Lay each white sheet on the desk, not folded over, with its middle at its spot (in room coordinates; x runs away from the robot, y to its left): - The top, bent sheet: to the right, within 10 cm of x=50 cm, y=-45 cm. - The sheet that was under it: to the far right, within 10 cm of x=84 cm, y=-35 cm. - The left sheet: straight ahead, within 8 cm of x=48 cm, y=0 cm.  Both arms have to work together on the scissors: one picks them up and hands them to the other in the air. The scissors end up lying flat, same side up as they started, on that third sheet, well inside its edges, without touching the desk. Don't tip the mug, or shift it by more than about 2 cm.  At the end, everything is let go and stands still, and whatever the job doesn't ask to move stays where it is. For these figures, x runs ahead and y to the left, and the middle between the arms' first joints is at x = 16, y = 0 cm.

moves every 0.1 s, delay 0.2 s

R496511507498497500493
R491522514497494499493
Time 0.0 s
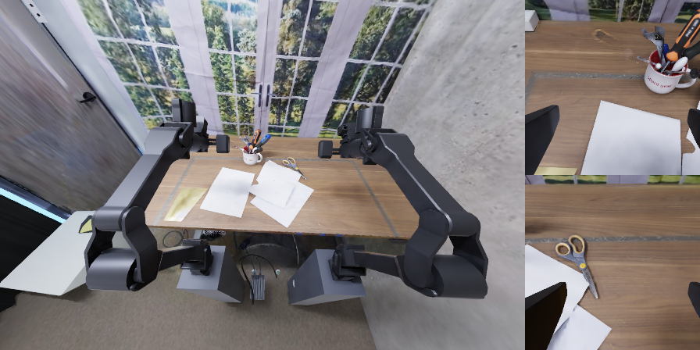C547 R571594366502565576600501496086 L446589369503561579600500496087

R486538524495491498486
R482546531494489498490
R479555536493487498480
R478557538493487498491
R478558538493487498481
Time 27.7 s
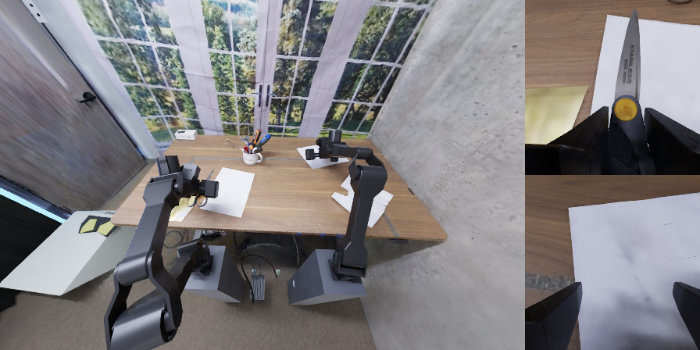C547 R577644422491567574599500512064 L435624345509572569599500487020

R449500451497491500500
R446501454497490499500
R444501456498489499500
R441501460498488499500
R439500464498487499500
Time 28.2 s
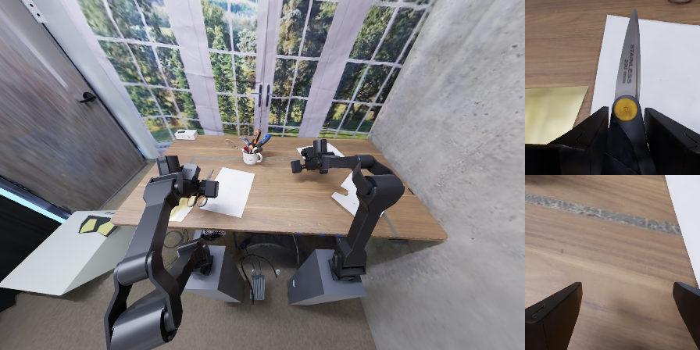C547 R554644400482570569597500525064 L435624345509572569599500487020

R436498470498487499500
R434499474498486499500
R432498480498486499500
R430498484498486499500
R430498488498488499500
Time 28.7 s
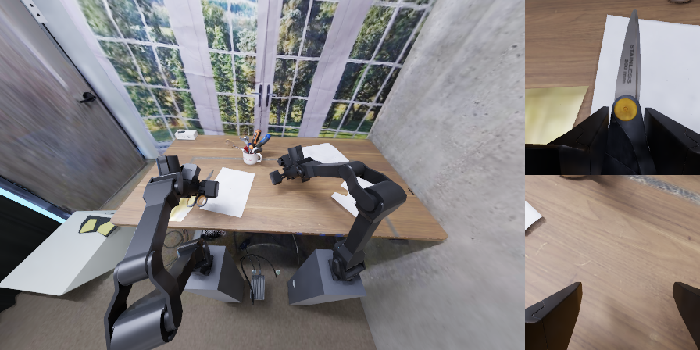C547 R519644382467573560587500549064 L435624345509572569599500487020

R429498489499488499500
R430499489499489498500
R430498490499490498500
R437505486499491498500
R444513483499492499500
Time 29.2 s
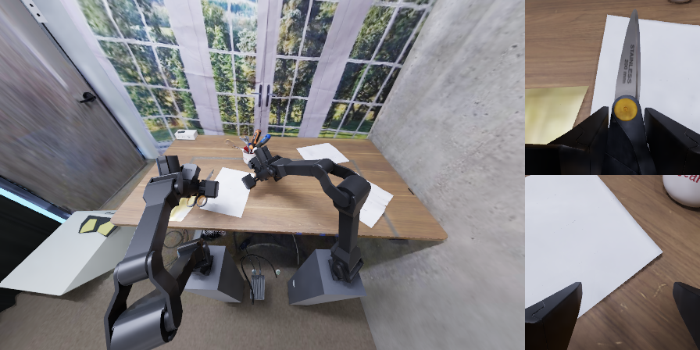C547 R483643376457575549574499567064 L435624345509572569599500487020

R461516485499494499500
R472513487499495499500
R488506495
R496502499
hold
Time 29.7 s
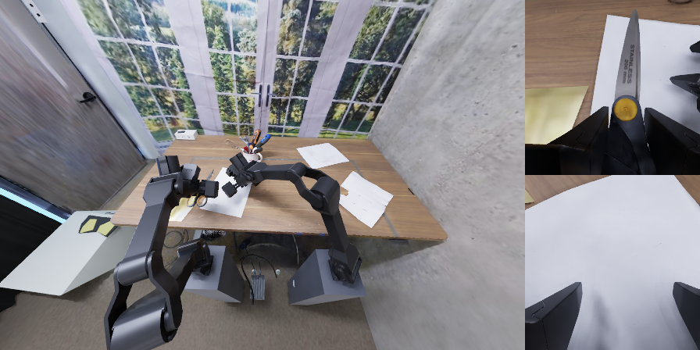C547 R462649370453577543566499575064 L435624345509572569599500487020

hold
hold
hold
R500510500
R499517500
R500520499
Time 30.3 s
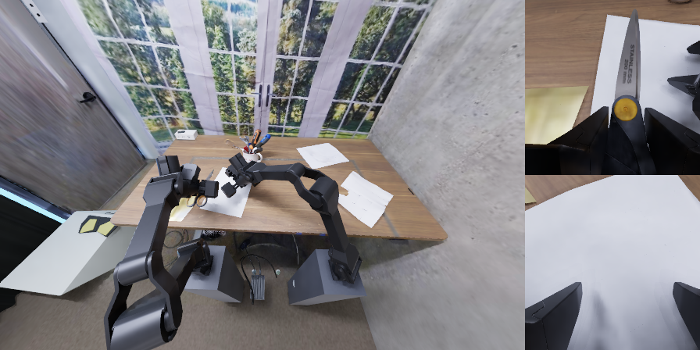C547 R461649370453577543566499575064 L435624345509572569599500487020

R500516500
R499510500
R500509500
R507507496499501499500
R515505493498501498500
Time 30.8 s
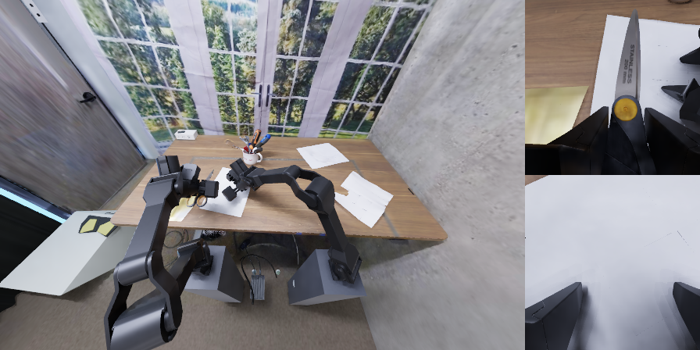C547 R461656370453577543566499575064 L435624345509572569599500487020

R528506489496502496500
R535507486495502495500
R545507483495502494500
R551507483495502493500
R556507484494502493500
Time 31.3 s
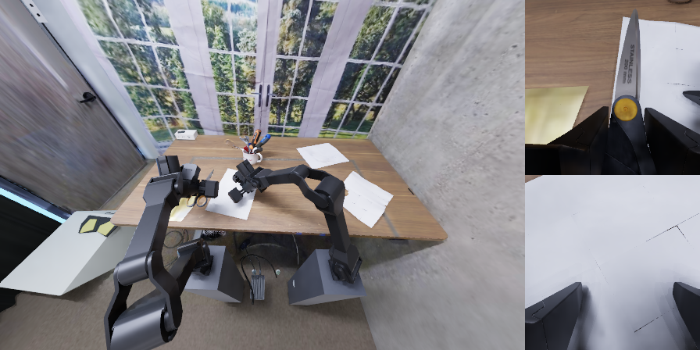C547 R469656366455579542568500574064 L435624345509572569599500487020

R557506486494502494500
R558507488494502494500
R557507490494502494500
R550506493495502495500
R545506495496502495500
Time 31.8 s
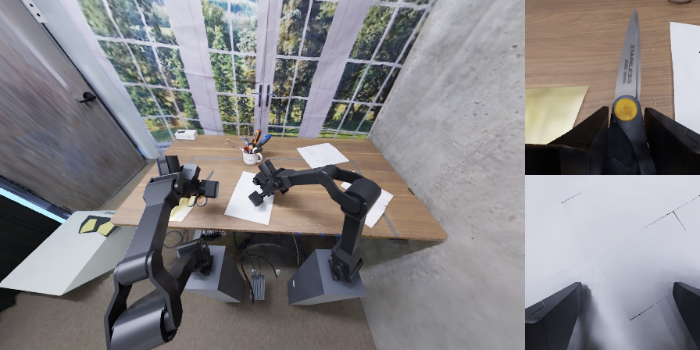C547 R498657359464586536570500571064 L435624345509572569599500487020

R534506496497501496500
R526506496497501497500
R514492497498501498500
R507478497
R503467499
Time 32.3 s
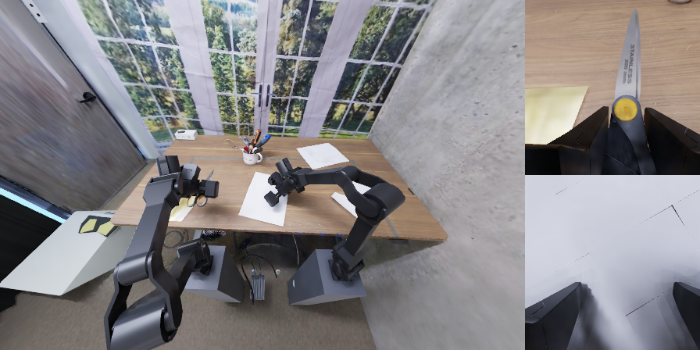C547 R514657358468589533572500570065 L435624345509572569599500487020

R500463500
R500479499
R499494499
hold
hold
